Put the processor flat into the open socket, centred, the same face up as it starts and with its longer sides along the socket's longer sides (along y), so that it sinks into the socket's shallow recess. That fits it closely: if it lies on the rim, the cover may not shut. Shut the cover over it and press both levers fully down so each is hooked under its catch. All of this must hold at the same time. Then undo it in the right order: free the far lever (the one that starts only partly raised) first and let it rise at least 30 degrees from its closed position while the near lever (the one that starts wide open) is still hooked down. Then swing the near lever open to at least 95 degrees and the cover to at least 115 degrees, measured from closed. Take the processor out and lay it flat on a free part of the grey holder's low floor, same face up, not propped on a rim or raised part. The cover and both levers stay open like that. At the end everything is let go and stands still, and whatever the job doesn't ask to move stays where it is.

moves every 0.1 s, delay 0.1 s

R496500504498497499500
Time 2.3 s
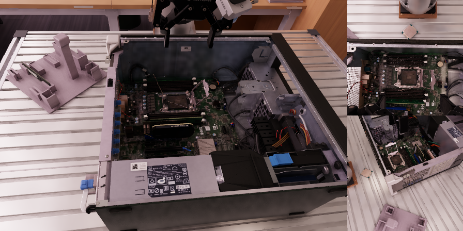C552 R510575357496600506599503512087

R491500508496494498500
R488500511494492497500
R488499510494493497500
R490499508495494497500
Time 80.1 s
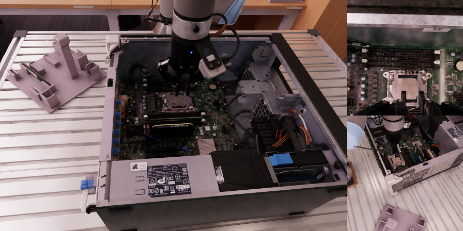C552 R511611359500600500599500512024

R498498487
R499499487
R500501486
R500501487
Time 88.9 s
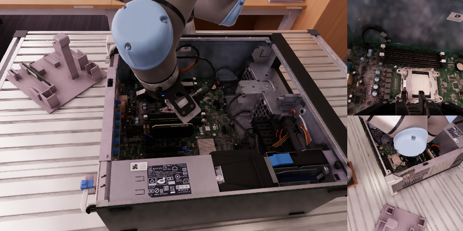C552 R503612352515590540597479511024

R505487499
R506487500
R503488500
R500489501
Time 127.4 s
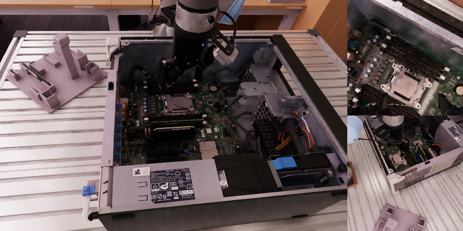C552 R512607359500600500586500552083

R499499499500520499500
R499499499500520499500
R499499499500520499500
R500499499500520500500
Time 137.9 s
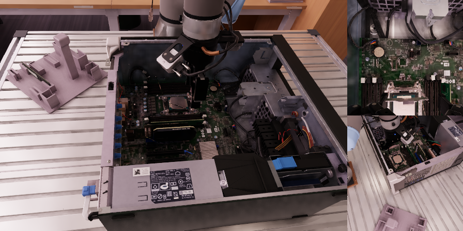C552 R518613357501600492510492401083

R506497499
R505498499
R504498499
R503498498
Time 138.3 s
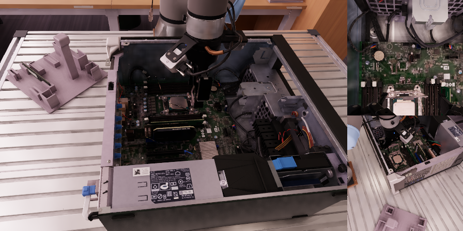C552 R520613357501600492510492401083

R503498498
R504498498
R504499499
R503499498
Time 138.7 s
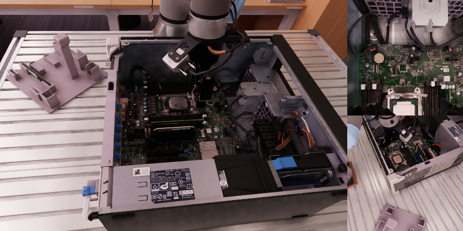C552 R521613357501600492510491401083

R503499498
R503499498
R503499498
R502499498
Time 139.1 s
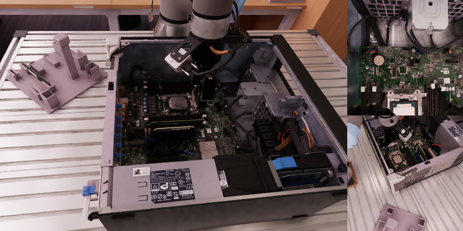C552 R522613357501600492510492401083

R502499498
R502499498
R503499498
R503499498
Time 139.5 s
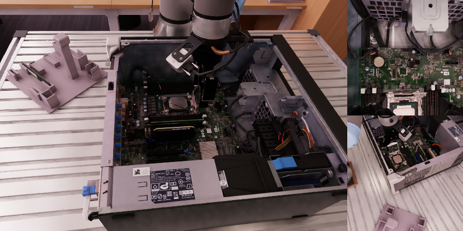C552 R523613357501600492510492401083

R503499498
R502499498
R501499498
R500499498
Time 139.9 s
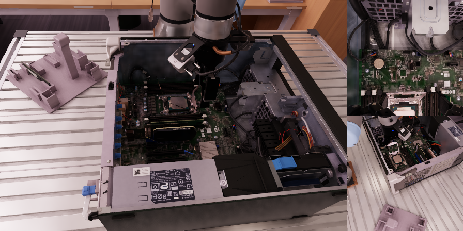C552 R523613357501600492510491401083

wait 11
R500499500
R499499501499499500500
R493498501500492501500
R488497500501486501500
R487496499502485501500
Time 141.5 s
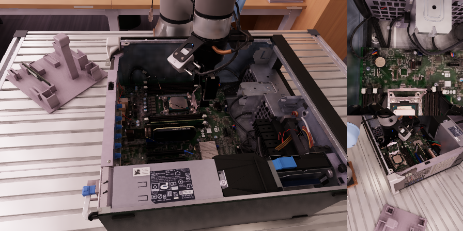C552 R522613358501600492518492402083

R489497499501485501500
R490497499501483502500
R490498500501479502500
R491498500501478501500
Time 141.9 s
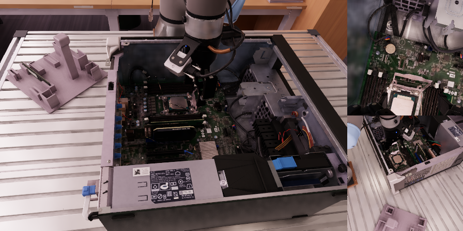C552 R517612357501600494542494410083

R492500501501477501500
R493500500501477501500
R493500500501477502500
R493500500501478501500
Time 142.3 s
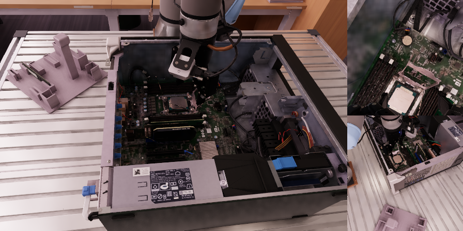C552 R515612357501600495566496425083

R495500501500485501500
R495500501500487500500
R496500501500487501500
R495499500501485501500
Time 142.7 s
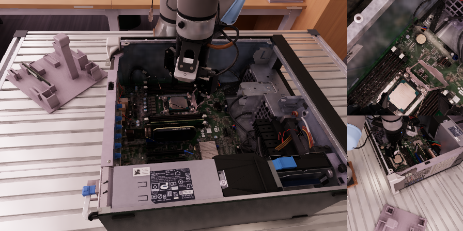C552 R513612358501600496578497437083

R496499500501485501500
R496499500501486500500
R496500500500486500500
R496501500500486501500
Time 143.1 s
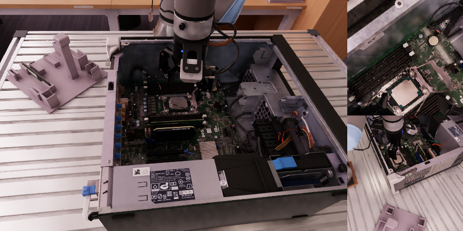C552 R512611358501600497588498452083

R497502500501484501500
R497502501501486501500
R498501501501485500500
R498501501501485500500
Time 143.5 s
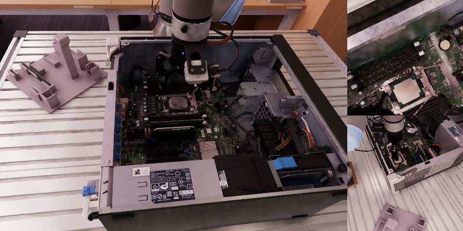C552 R511612358500600498596499471082

R498502501501484500500
R498502500501485500500
R498502501501485500500
R498502501501485501500
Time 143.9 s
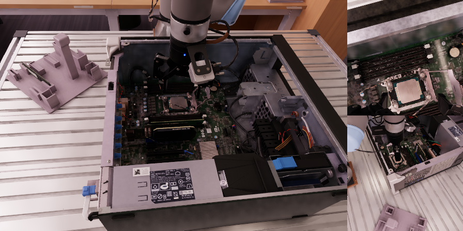C552 R510613358501600499600499490082

R498502501501485501500
R498502500501484501500
R498502500501485500500
R498501500500489500500
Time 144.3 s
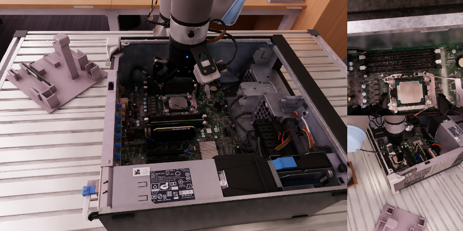C552 R510613358500600500600500507082

R499501500500494500500
hold
hold
hold
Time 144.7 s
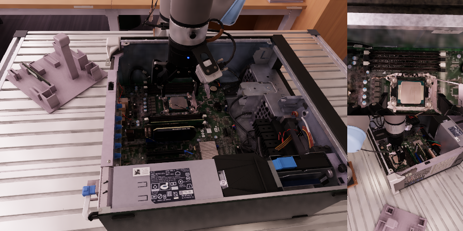C552 R509614358500600500599500512082

hold
R500502499500499500476
R500505499500499500476
R500507500500500500476
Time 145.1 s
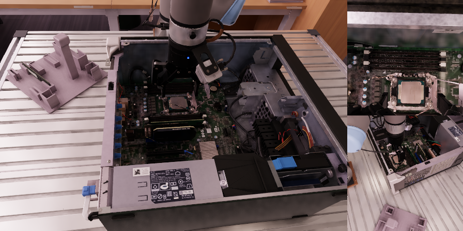C552 R509614358500600500599500513066

R500508501500500500492
R500507501
R500506501
R500505501
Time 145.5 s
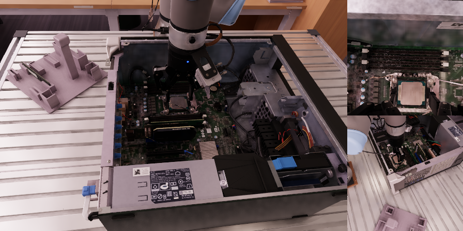C552 R509617358500600500599500513058

R500505501
R500505500
R501504501
R501504501
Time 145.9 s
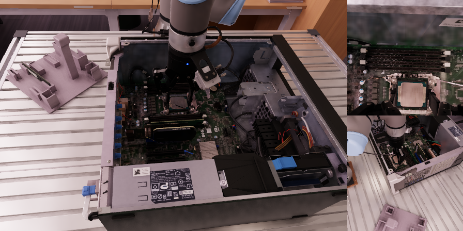C552 R509618358500600500599500513058

R501504501
R500504500
R500503500
R500503501
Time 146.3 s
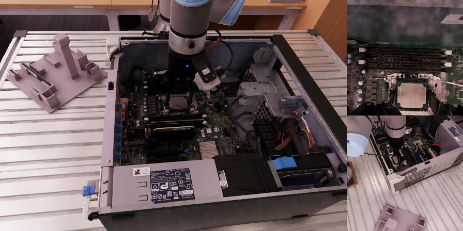C552 R509619358500600500599500513058

R500503501
R500503501
R500503501
R500503501
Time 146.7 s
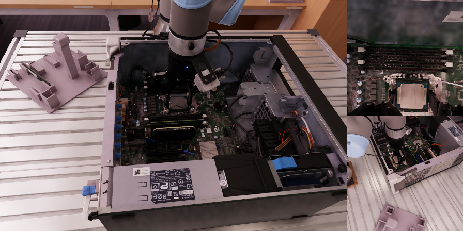C552 R509620358500600500599500513058

R500503501
R500503501
R500503501
R500502501
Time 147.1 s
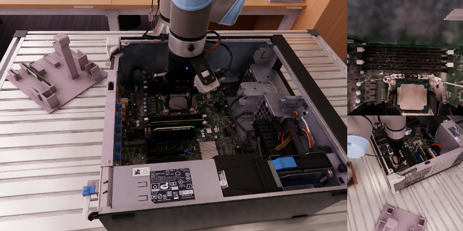C552 R509621358500600500599500513058

hold
hold
hold
R500500500500500500460
R500500500500500500460
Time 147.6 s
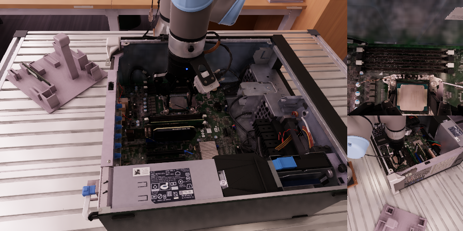C552 R509621358500600500599500513057

R500500500500500500460
R500500500500500500460
R500500500500500500461
R500500500500500500461
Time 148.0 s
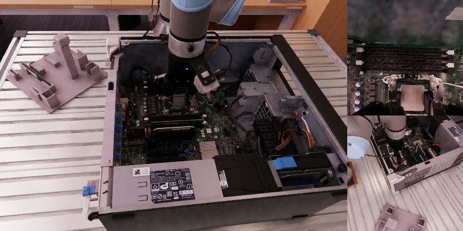C552 R509621358500600500599500513040

R500500500500500500461
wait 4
R500496500
R500491500
R500485500
R500482499
R500482499
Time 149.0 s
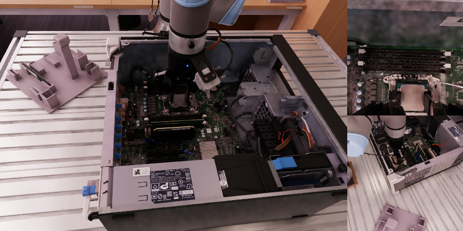C552 R510617358500600501599500513040

R500482499
R500482499
R500481498
R500487498
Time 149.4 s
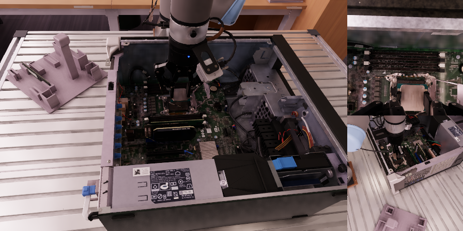C552 R510611358500600501599500513040

R499493499
R500498500
R500499499
R500499499
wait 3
R499493500
R498488500
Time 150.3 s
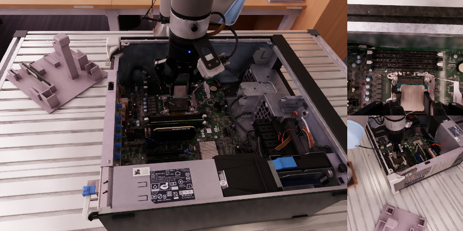C552 R509610358500600500599500513040

R498488500
R495489500500498500490
R492489501
R489486501500497500490
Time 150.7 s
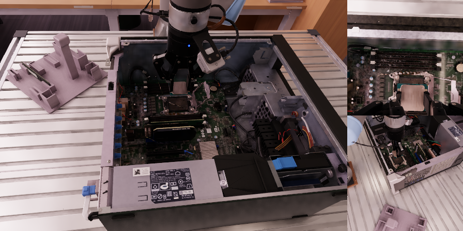C552 R507604358500600500599500515040

R490486501500497500490
R493490501
R493490501500498500490
R492490501500498500490
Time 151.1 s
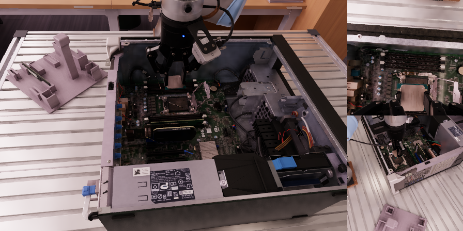C552 R505601359500600500598500518040

R489486501500497500490
R489487501500497500490
R489487501500497500490
R490487501500497500490
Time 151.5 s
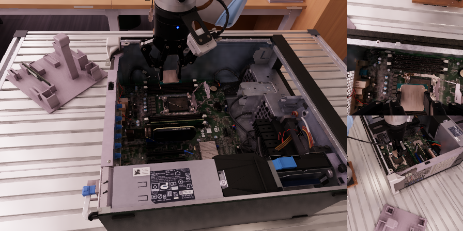C552 R501597359500600501598500521040

R490487501500496500490
R492490501
R492490501500497500490
R492489501
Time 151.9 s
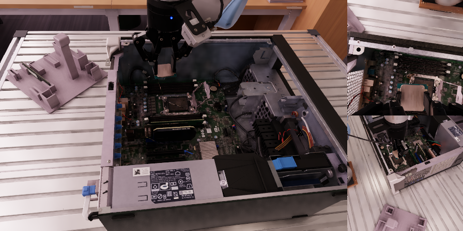C552 R498592359500600501597500525040

R490487501500497500490
R489487501500497500490
R489487501500496500490
R489487501499497500490
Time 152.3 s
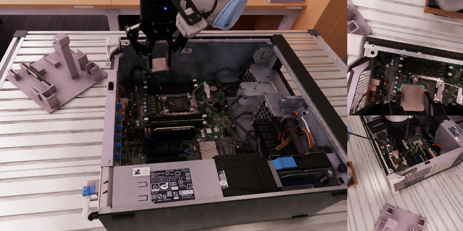C552 R494588360500600501596500529040

R490487501499497500490
R492490501
R492491501500497500490
R490491501500497500490
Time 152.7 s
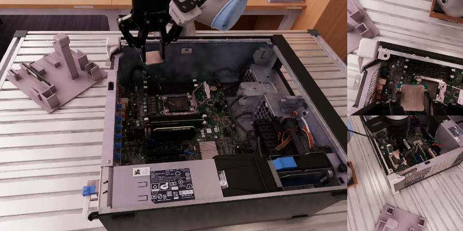C552 R491584360500600500595500531040

R487489501500496500490
R488489501500497500490
R487491502500496500490
R486492502500496500490
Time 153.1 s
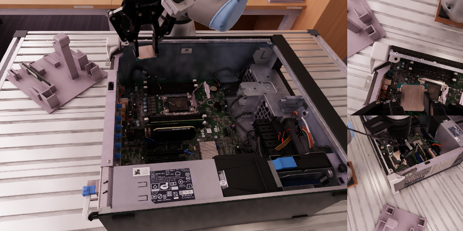C552 R486580360500600500593499536040

R485493502500496500490
R489494501
R489496501500497500490
R487498502500496500490
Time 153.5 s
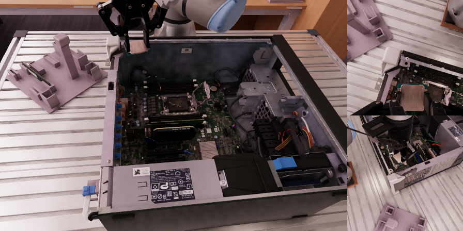C552 R482578361500600500592500539040

R483498502500495500490
R487499502500497500490
R487500501500497500490
R486501501501497500490
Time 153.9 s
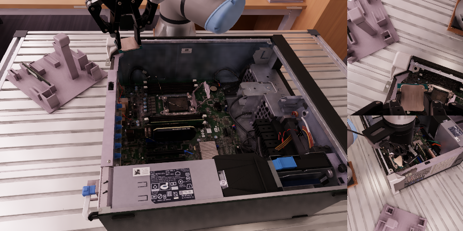C552 R477578362500600500590500544039

R483501501501495500490
R483501502500495500490
R483501502500495500490
R483501502500496500490
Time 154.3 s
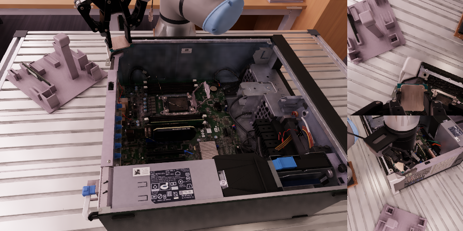C552 R471578362500600500587500549039

R484501501500496500490
R487501501
R487502501500497499490
R486502501501496499490
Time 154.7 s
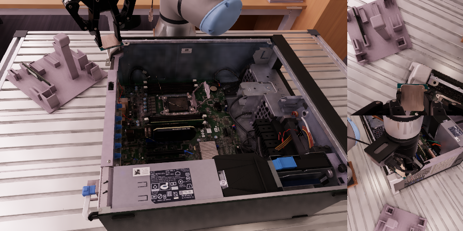C552 R467578363500600500585500552039

R483502502500495499490
R483501502500496500490
R483501502500496500490
R483502501501496500490
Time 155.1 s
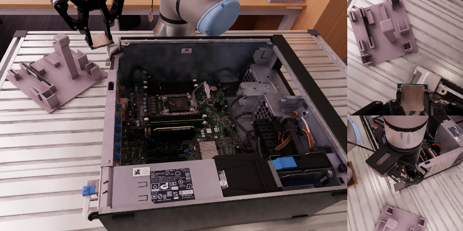C552 R460578363500600500582500557039

R484502501500496500490
R485504501500496500490
R485505501500496500490
R484507502500495499490
